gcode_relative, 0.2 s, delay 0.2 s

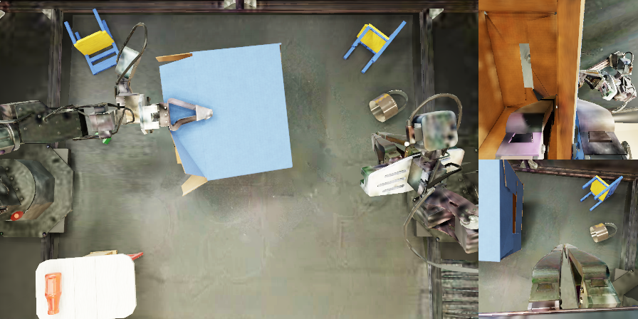R 91 -236 218, 66 26 -71, 27 -96 -10, 0. L 136 58 207, 15 -98 -15, -27 -19 94, 3. Camera -11 -10 848, 10 1 -99, 1 -100 -1

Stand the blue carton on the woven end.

T1 G91 G1 X1.3 Y-3.0 Z2.6 A-0.2 B0.2 C-1.0 S0.0
T2 G91 G1 X-0.1 Y-6.9 Z5.8 A3.6 B0.0 C1.8 S0.0
